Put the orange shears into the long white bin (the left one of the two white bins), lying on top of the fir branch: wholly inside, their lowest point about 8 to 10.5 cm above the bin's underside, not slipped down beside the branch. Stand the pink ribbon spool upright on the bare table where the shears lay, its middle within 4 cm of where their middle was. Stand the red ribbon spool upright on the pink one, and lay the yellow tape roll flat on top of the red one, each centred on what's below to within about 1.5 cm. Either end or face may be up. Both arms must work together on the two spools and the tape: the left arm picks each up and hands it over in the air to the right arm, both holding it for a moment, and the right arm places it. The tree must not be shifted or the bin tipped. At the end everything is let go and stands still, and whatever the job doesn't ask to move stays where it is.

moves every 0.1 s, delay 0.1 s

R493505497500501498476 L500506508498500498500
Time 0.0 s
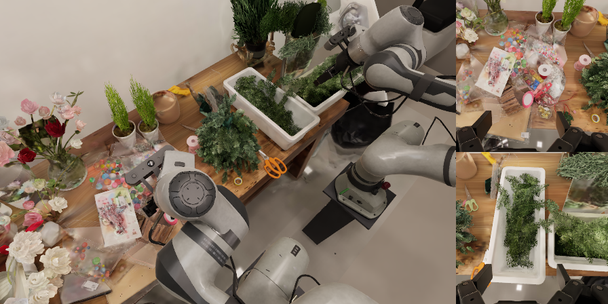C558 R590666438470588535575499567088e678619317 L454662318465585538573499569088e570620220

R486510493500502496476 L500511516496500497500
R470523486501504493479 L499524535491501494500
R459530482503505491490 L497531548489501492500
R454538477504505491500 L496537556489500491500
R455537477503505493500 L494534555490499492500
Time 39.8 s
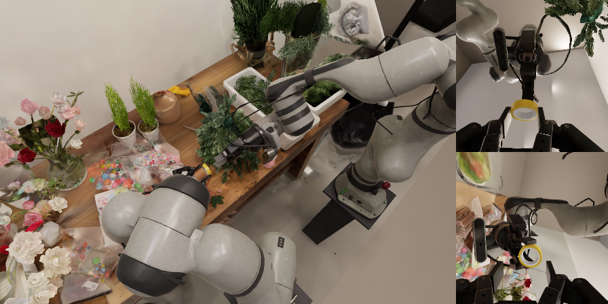C558 R488675348418513444503404473062e632593362 L481674342574444538442477578041e471616280

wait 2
R497500497
R494499493
R487500488
R483501486
R485502489
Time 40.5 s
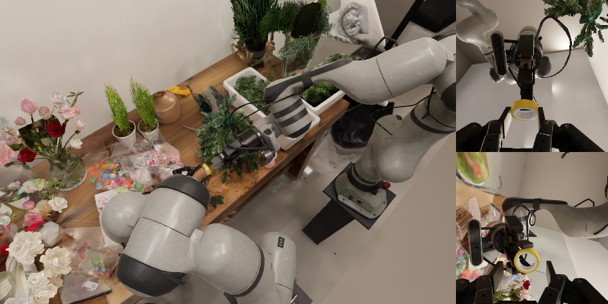C558 R485675344418512443504404473062e630593362 L481675342574444538442476578041e471616280

R490502495
R496501499499500500460
R497500498499500500460
R499500498500500500460
R499500500500500500460
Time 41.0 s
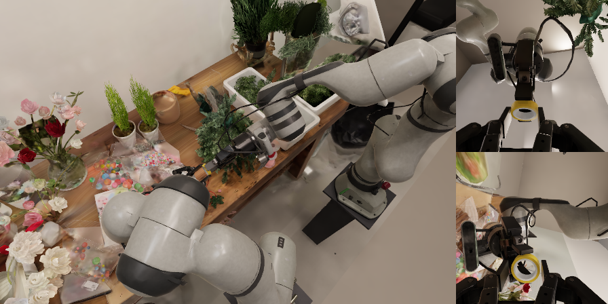C558 R481675342419512443504403474045e626594363 L481675343574444538442476578041e471616280

R500500500500500500460
R500500500500500500460
R500500500500500500460
hold
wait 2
R500500499 L500500500500500500529
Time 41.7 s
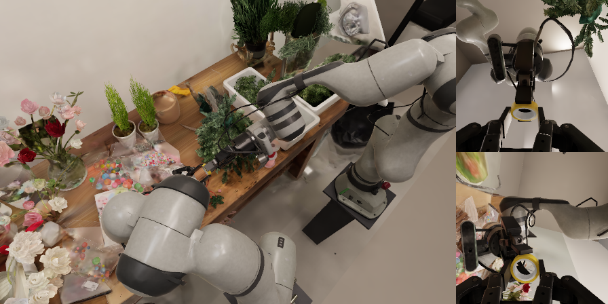C558 R481675342419512443504404474041e626594363 L481675343574444538442476578041e471617280

R500500499501501500490 L499500499500501500529
R505501502502500500490 L495503497500501500529
R511501505503499499490 L490507495500500500522
R524506510508495498490 L480515489500500500514
R532511511513492498490 L472521484500500500505
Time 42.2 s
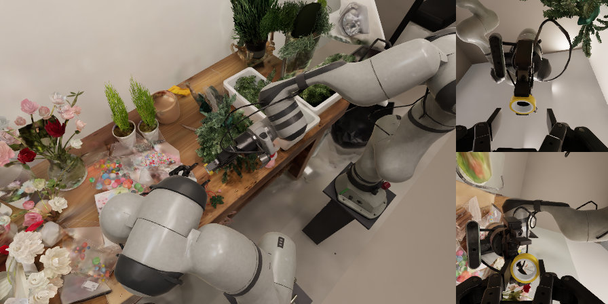C558 R485677343420516442504405468041e629593362 L478677341574444538442477578070e468620280

R539519513520488496490 L471522483
R540525512524486494490 L475519486
R542528516527484493490 L486511491
R543529518528484493490 L491507494
R545530524527484492490 L497503497
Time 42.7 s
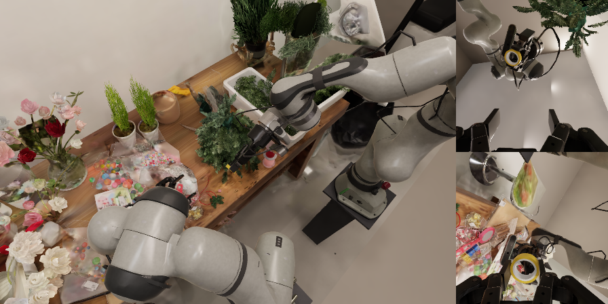C558 R503689350437547438509425435041e639593359 L467685336574444538442477578070e460628278

R545528526527484491490 L498501498
R545526530527484490490
R545525533526484490490
R545524534525484489490
R545524535525484488490
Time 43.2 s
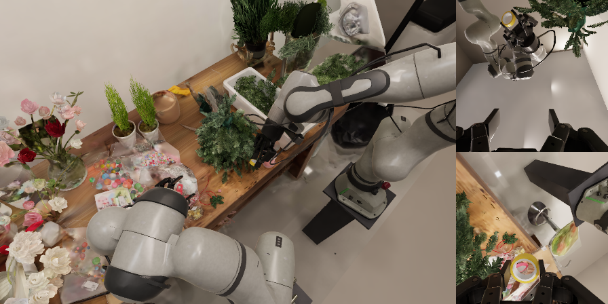C558 R529705367467585458526465410041e649594353 L467686335574444537442476578070e460629278

R543521535525485488490
R543519533525485487490
R539517531522487487490
R533514528520488488490
R522509519514491492490
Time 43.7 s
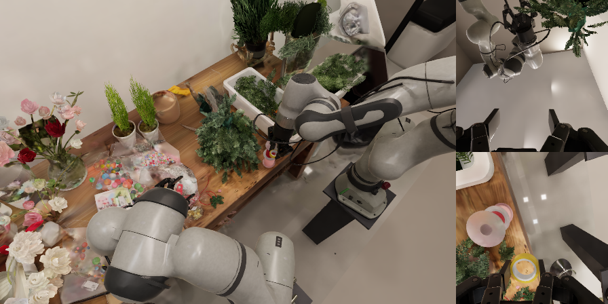C558 R549715383496600492547495412041e652596346 L466686335574444537443476578070e460629278

R514506512509495495490
R506502505503498499490
R503501503
hold
hold
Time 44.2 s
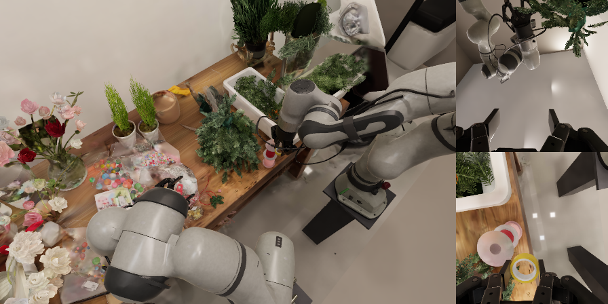C558 R553716386500600500551500414041e651596344 L466686335574444537443476578070e460629278

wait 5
R498501505
R496502510
R493506523
R490508532
R490510530
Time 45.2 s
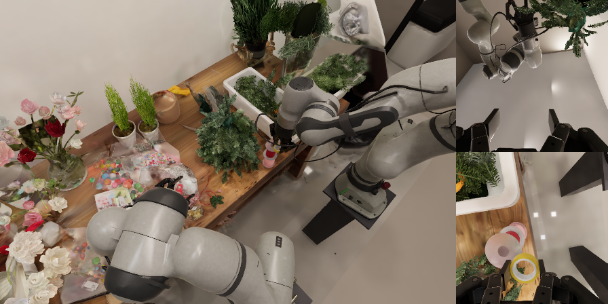C558 R551718394499600500551500414041e648595346 L466686335574444537443476578070e460629278

R491511523
R495512511
R498513506
R500510502
R500507501
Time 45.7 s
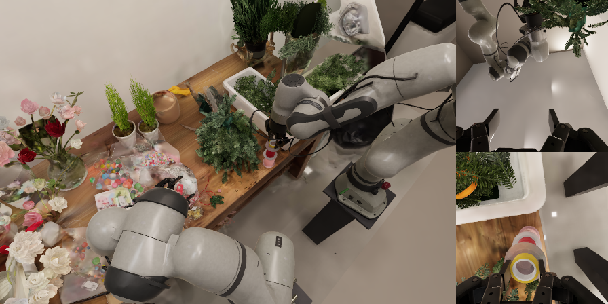C558 R549723400499600499551500414041e639593353 L467686335574444537443476578070e460629278

R500504501501500499522
R499503501501500499522
R499502501500501500522
R499501501500501500514
hold
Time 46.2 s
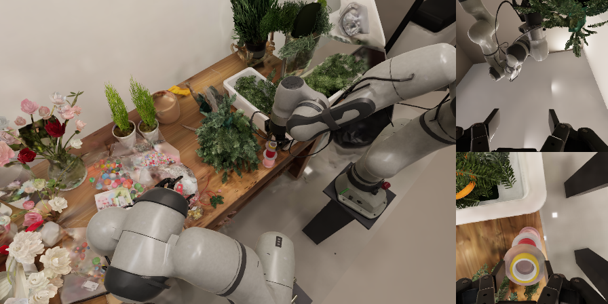C558 R549725400500600500551500414061e638593353 L467686335574444537443476578070e460629278

hold
hold
hold
hold
hold
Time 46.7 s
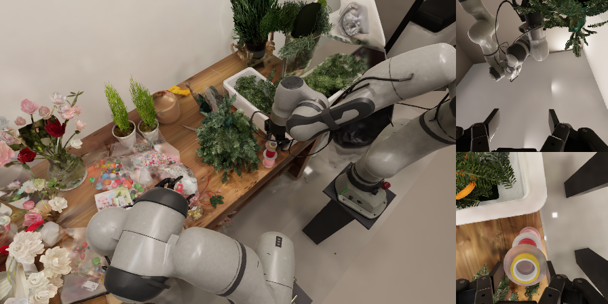C558 R549725400500600500551500414062e639593353 L467686335574444537443476578070e460629278

hold
R500494501
R500487501
R505470499
R511458496
R517456493
R520463490
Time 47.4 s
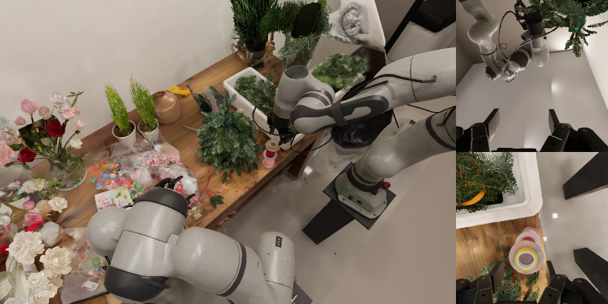C558 R552709399500600501550501414062e647595346 L467686335574444537443476578070e460629278

R516478493
R510486495
R504496497
R501499498
hold
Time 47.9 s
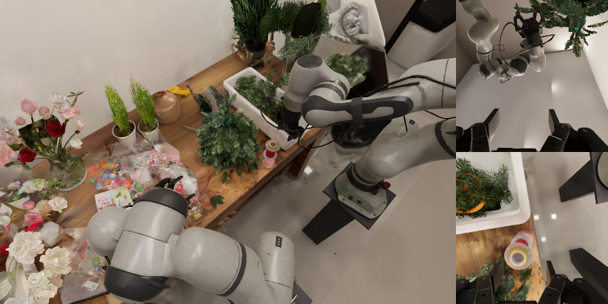C558 R557703398500600501550500414062e656598339 L467686335574444537443476578070e460629278

R500500498
hold
hold
hold
hold
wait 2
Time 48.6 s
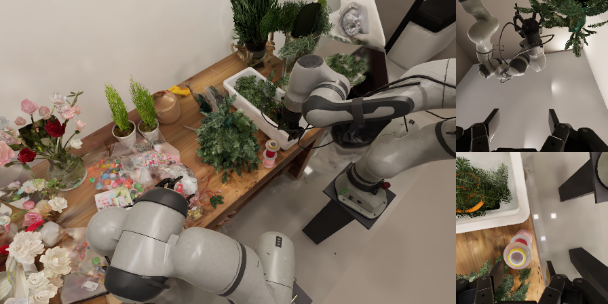C558 R557703397500600500551500414062e656598339 L467686335574444537443476578070e460629278

hold
hold
hold
hold
hold
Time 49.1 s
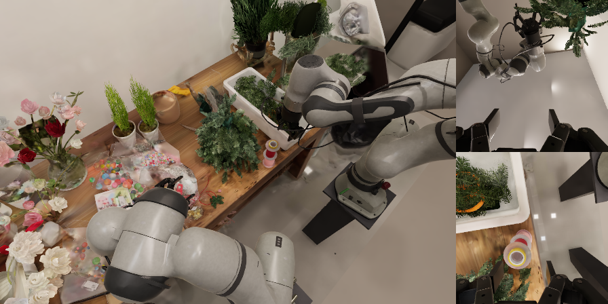C558 R557703397500600500551500414062e656598339 L467686335574444537443476578070e460629278

hold
hold
hold
hold
hold
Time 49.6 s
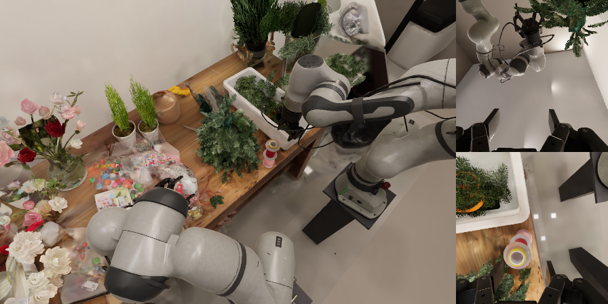C558 R557703397500600500551500414062e656598339 L467686335574444537443476578070e460629278

done
